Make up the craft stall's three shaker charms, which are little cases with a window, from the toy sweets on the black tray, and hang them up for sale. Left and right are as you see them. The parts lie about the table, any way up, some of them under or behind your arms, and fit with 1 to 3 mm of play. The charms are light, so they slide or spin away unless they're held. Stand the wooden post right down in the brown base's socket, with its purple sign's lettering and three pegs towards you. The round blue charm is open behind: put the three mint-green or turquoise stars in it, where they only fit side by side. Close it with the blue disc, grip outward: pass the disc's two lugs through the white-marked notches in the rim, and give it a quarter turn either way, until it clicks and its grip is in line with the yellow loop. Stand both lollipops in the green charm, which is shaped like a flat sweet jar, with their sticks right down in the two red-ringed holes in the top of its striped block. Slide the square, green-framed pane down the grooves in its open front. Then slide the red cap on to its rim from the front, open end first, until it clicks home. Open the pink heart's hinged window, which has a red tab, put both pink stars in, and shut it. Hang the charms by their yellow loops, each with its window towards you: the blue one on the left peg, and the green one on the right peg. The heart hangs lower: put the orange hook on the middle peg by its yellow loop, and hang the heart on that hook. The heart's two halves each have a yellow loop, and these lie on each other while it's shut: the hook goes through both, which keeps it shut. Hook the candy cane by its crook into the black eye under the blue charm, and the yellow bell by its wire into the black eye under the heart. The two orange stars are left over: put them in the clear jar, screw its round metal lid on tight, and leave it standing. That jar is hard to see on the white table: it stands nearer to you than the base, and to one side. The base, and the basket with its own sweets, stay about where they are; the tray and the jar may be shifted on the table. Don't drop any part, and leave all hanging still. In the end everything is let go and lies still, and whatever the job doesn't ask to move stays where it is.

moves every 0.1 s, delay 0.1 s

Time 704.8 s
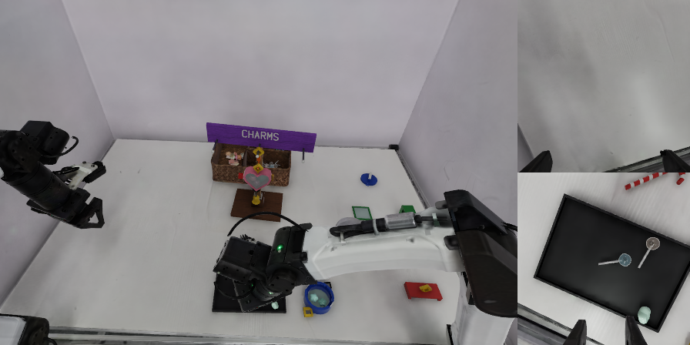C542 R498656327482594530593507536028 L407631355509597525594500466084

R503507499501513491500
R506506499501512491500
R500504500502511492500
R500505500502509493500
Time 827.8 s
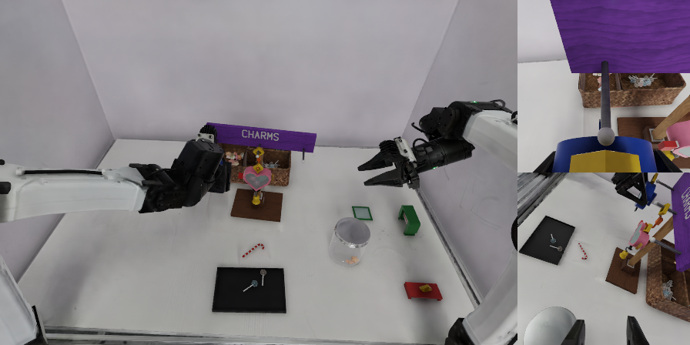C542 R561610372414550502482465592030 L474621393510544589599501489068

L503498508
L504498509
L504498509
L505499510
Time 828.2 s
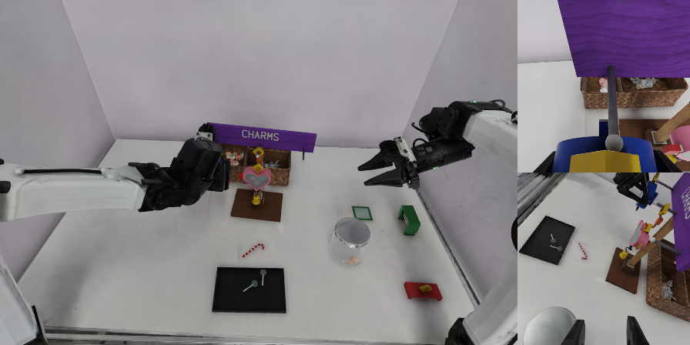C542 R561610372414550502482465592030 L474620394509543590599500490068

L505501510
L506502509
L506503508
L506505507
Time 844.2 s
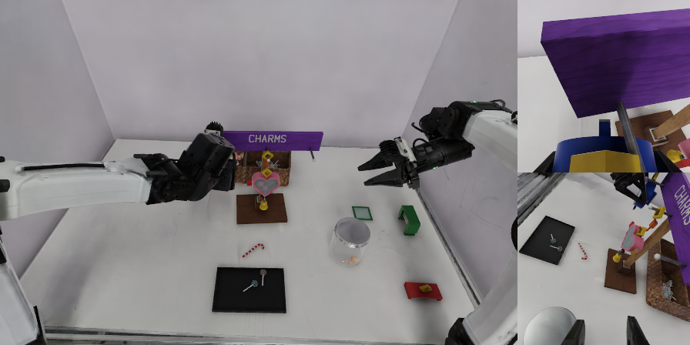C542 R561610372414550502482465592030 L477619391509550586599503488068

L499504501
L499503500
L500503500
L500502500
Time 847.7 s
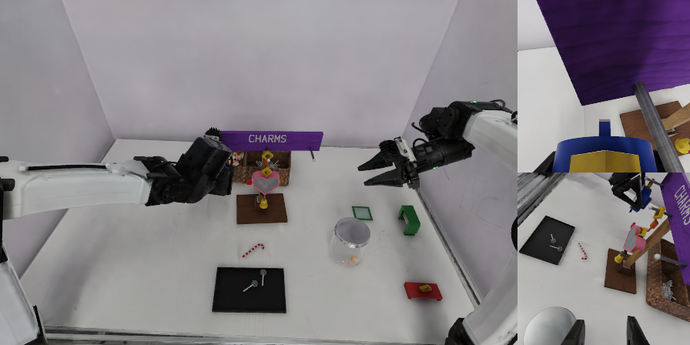C542 R561610372414550502482465592030 L475625390508554584599506487068

L496482502505498497490
L496481502505498496490
L496481502505497496490
L496481502505497496490
L496482502505498496490
L496483502505498496490
L496486501504498497490
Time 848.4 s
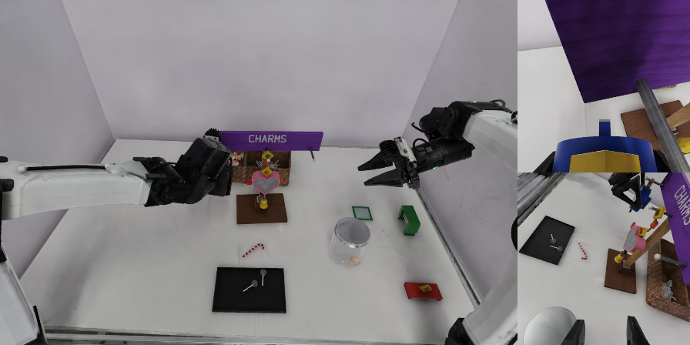C542 R561610372414550502482465592030 L475623391509553585599505487068

L497493501502498499490
hold
L499505500
L500505500
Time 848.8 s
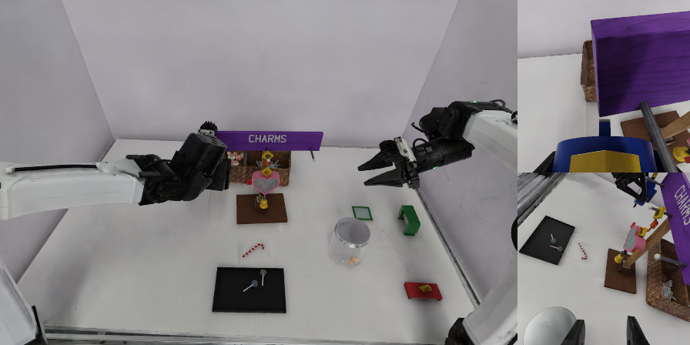C542 R561610372414550502482465592030 L474619391508549587599503489068

L501505500
L501505500
L500505500
L500505500
L500505500
L501504500
L501504500
L501504500
L501503500
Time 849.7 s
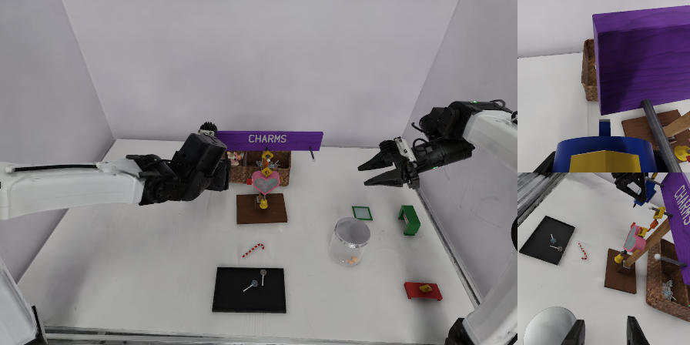C542 R561610372414550502482465592030 L474620391508550586599504489068

L501502501
hold
hold
hold
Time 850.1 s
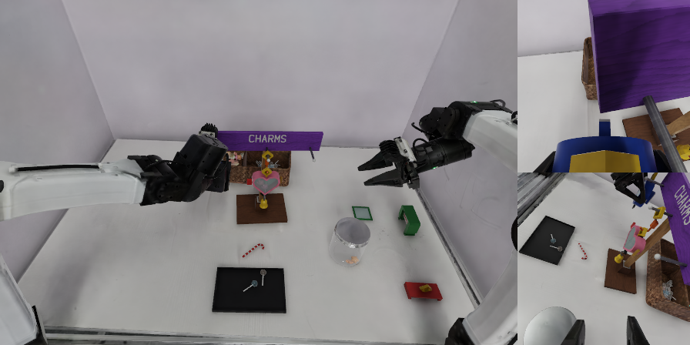C542 R561610372414550502482465592030 L474621391507550586599504489068

L501498500
L501498500
L501498500
L501498500
L501498500
L501498500
R486503500497503505500 L504499495
R472505500494506511500 L506500491
R461506500491508516500 L507500488
R454498502492509519500 L506501486
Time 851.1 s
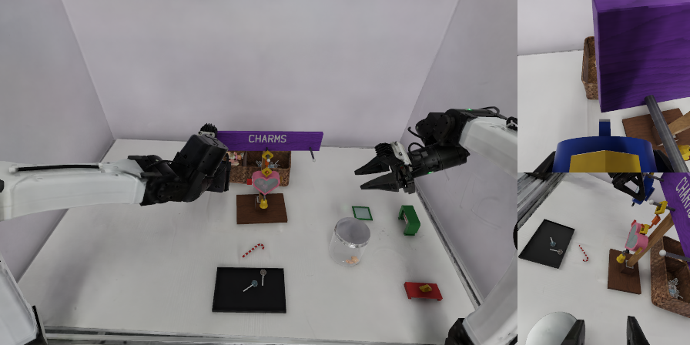C542 R556615370412547502488473596030 L474621390508551586599503489068

R455491508494511521500 L505501485
R456489511494512523500 L502501485
R456488514495512523500 L500501485
R455486515495512524500 L498501484
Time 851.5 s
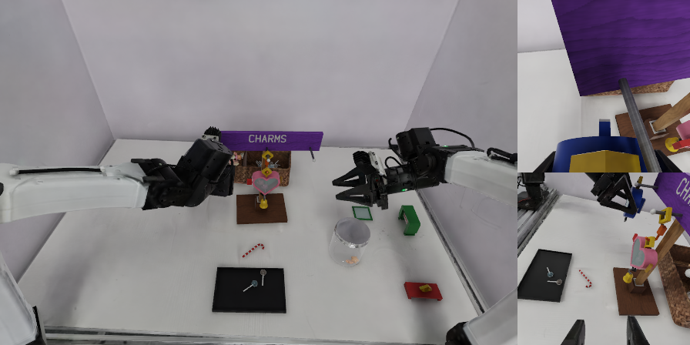C542 R545618369407535506500483598030 L477621388509551586599502488068

R453485514495512525500 L498501483
R453483511495512525500 L499501483
R462482511498511521500 L498500485
R466484513498512520500 L498498486
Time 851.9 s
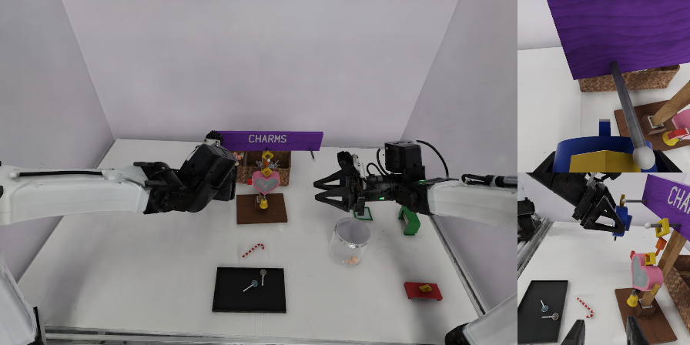C542 R533619369402519511510494599030 L478622385508551586599503489068

R472486513498513518500 L499497487
R478485514499512516500 L498497488
R483484512501511514500 L497497489
R489485510502509510500 L495497491
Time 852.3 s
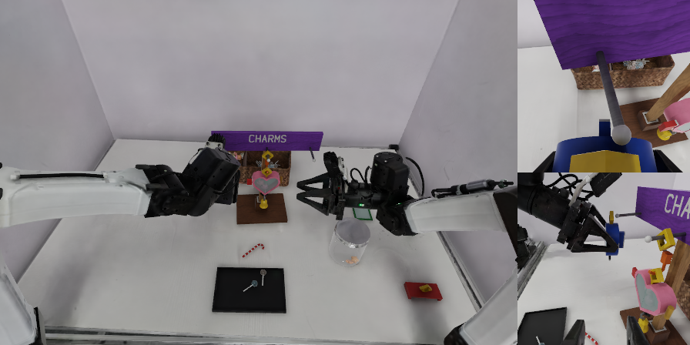C542 R525619370402509515516502599030 L479622383509551586599503488068

R495488508503508507500 L496497491502497502490
R498490507503506505500 L498496491503495501490
R499493506503505503500 L501496493504491501490
R499496505503505503500 L503495496505488500490
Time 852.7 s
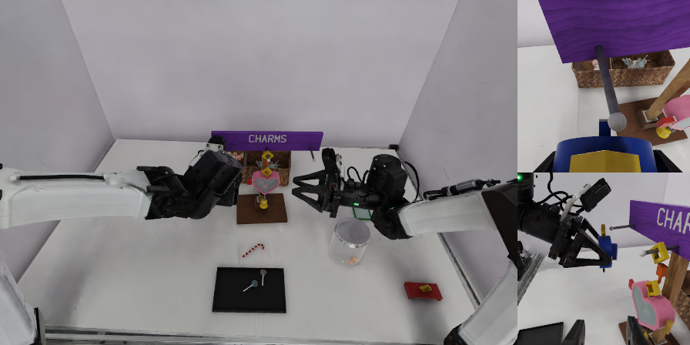C542 R523617371402503519519503598030 L480622381507550586600503491068

R499497504503504502500 L505495500507485500490
R499498503503504502500 L504496501507484500490
R500499502502502501500 L500497499506487501490
L496496498505491501490
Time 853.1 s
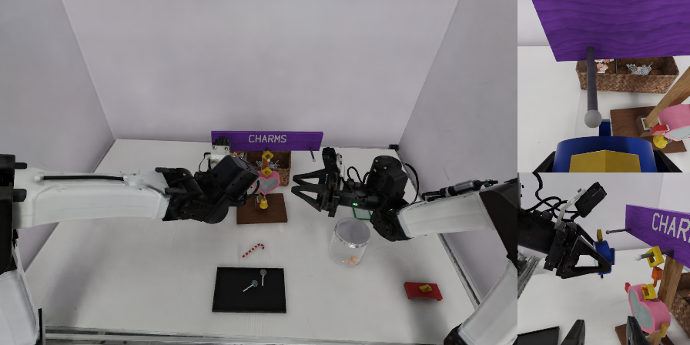C542 R523616372402501522522502598030 L483622382498547588600502501068

L493495498504494502490
L494494498503496502490
L496494498502498502490
L497495498502498502490
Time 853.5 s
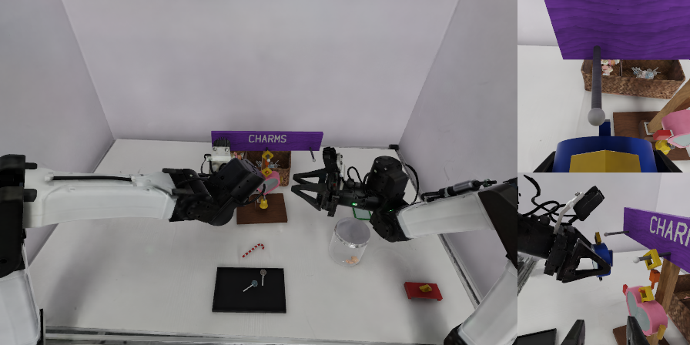C542 R523616373403500523523501597030 L482622382494545589600501506068

L498495498502499502490
L499495498
L500496499
L500497499
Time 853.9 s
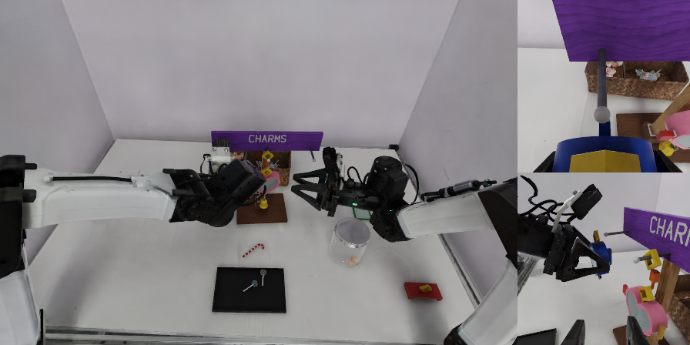C542 R523616373403500523523501597030 L481621381492544589600503507068

L500498500
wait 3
L499499503
L498499505499499500490
L498498508
L497498510
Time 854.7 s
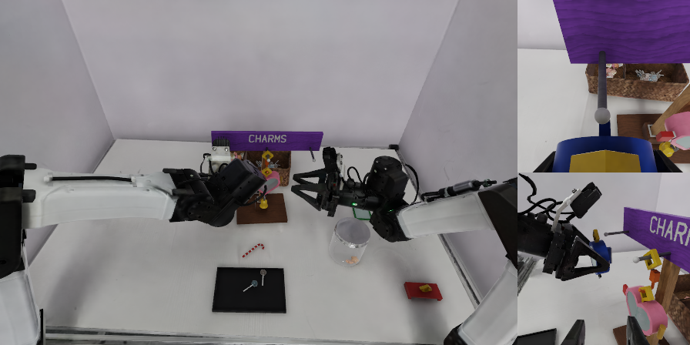C542 R523616373403501523523501597030 L482620381492543590600503508068

L498502508
L497506507
L498506505
L499506504
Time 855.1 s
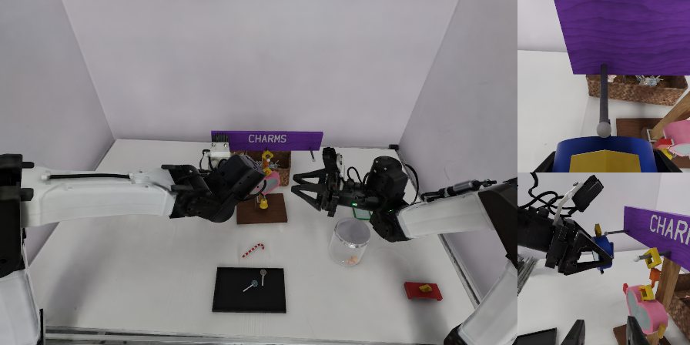C542 R523616373403501523523501597030 L481619382491543590600502509068

L499506504
L499506504
L500506503
L501506503
L502505501
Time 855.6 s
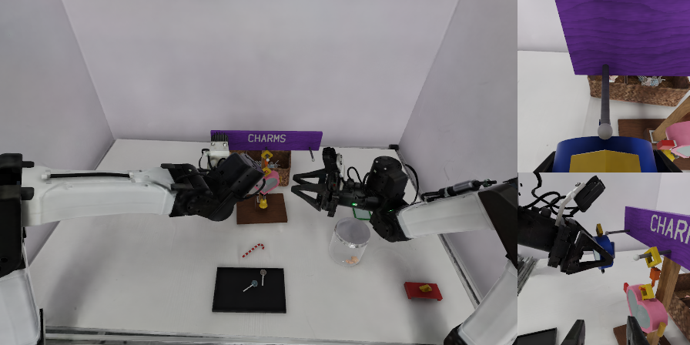C542 R523616373403501523523501597030 L480619383491543590600503509068

L503503500
L502501499
hold
hold
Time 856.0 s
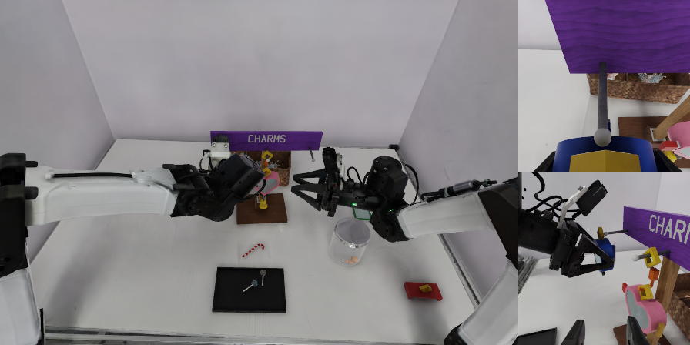C542 R523616373403501523523501597030 L481621384491544589600504508068

hold
hold
hold
hold
L500500500
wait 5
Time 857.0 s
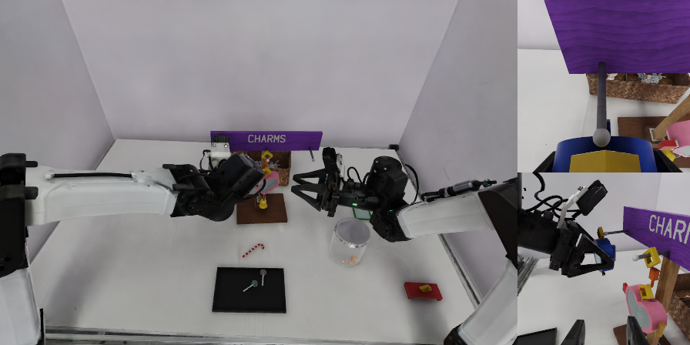C542 R523616373403501523523501597030 L481621384491544589600503508068

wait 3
L498501500
L498501500
L499501499
L498501499
L498501499
L498501499
L499501499
L499502499
L499501499
hold
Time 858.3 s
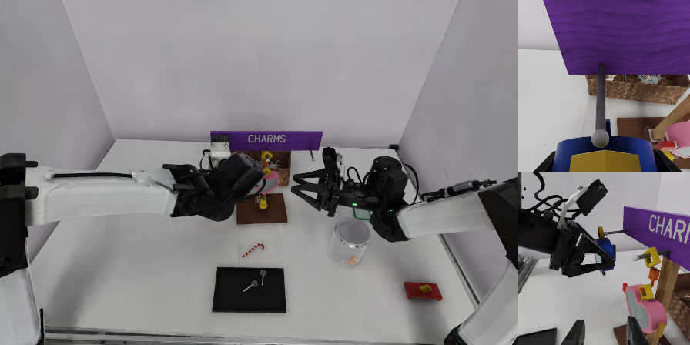C542 R523616373403501523523501597030 L481621384492544589600503508068

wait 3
L499500501
L499499502
L499499503
L499499504
L499499505
L499499506
L500499507
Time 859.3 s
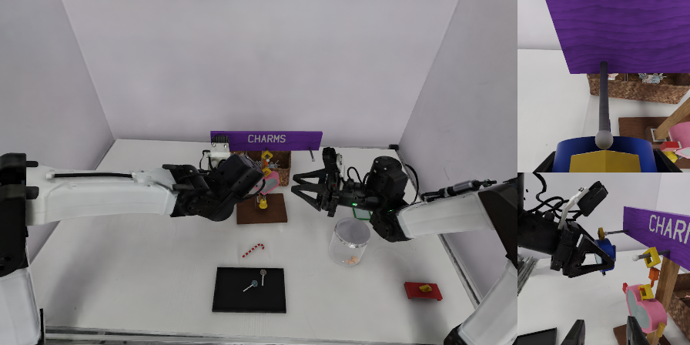C542 R523616373403501523523501597030 L480621384491544589600504508068

L501499507
L502499507
L502499506
L503499506
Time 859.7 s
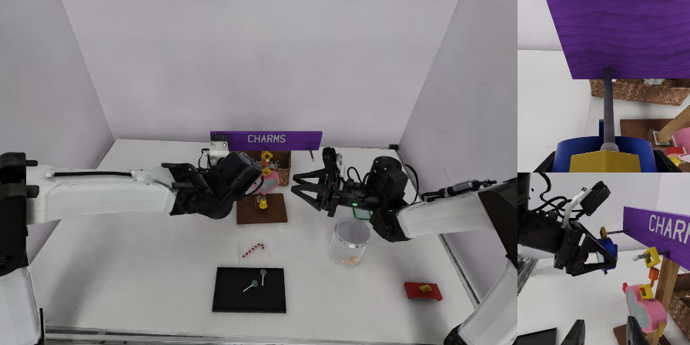C542 R523616373403501523523501597030 L480621385491544589600504509068

L503499507
L503499506
L503499506
L504499505
